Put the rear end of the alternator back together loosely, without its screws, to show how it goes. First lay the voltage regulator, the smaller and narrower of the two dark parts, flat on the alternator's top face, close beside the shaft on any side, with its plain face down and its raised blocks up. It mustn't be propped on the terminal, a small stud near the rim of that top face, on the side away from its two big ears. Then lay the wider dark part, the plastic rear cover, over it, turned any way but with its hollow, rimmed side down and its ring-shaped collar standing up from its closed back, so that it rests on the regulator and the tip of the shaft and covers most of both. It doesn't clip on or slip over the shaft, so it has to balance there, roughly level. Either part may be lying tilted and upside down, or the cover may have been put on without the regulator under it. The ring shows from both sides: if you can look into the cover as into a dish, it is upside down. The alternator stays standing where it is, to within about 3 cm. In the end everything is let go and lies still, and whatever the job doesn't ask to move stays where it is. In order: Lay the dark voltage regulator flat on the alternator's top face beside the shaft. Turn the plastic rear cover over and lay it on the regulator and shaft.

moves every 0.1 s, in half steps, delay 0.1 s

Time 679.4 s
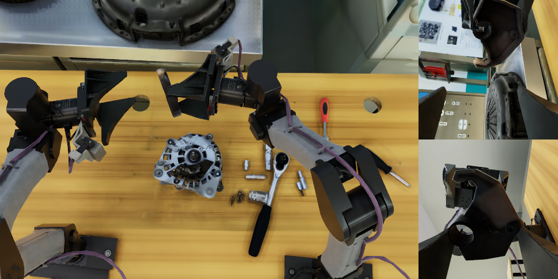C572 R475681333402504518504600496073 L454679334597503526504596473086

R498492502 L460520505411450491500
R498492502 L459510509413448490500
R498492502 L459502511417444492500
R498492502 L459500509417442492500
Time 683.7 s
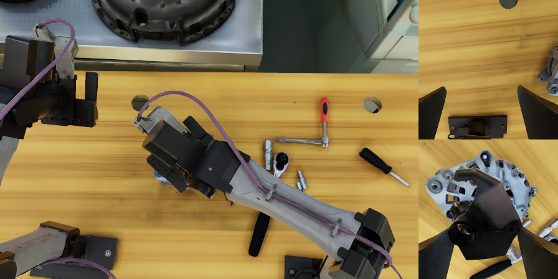C572 R488700304475585546571484569073 L432674320504588547599501489086

R504496498 L498510500494498502500
R504496498 L500510500492498503500
R504496498 L498510500492496501500
R504496498 L498510500494496500500
R504496498 L498510502494498500500
R504496498 L500510500494498502500
R504496498 L500510500494498502500
R502494498 L498510500494496500500
R502494498 L498510500494498500500
R502494498 L498510500494498500500
R502494498 L500510500494498500500
R502494498 L500510500494498500500
R502492498 L500510500494498500500
R502492498 L500510500494498500500
R500492500 L500510500494498500500
R500494500 L498510500494498500500
R500494500 L498510500494498500500
R500494500 L500508500494498500500
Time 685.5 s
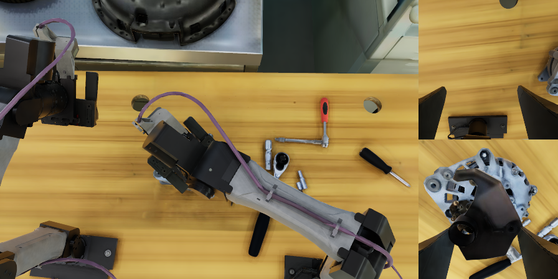C572 R488701304475585546571484569073 L432674320504589546599501489086

R500494500 L500506500
R500494500 L500506500
R500494500 L500504500
R500494500
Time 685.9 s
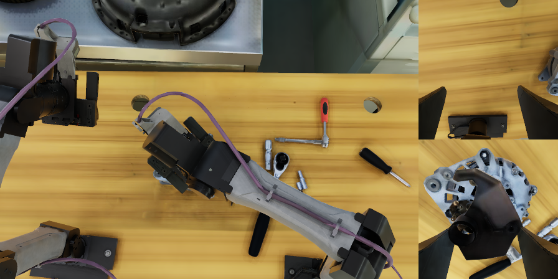C572 R488701304475585546571484569073 L432675320504589546599501490086

R500494500
R502500498500504500490
R502506496498506496490
R502510496498506496490
R498514498498510498490
